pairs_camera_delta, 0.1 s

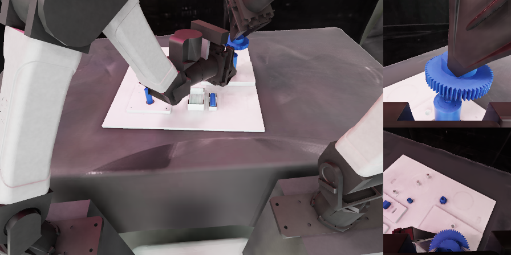R 116 -227 557, -32 1 95, 87 -38 30, 30. L 106 -161 644, 71 -43 56, 70 51 -50, 29. Camera 393, -3 -68 -73

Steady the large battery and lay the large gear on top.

R: position x=-5 y=+8 z=+13 rotation rx=-0.9 ry=+0.0 rz=+0.4 grip=-30 | L: position x=+0 y=+0 z=+0 grip=-29
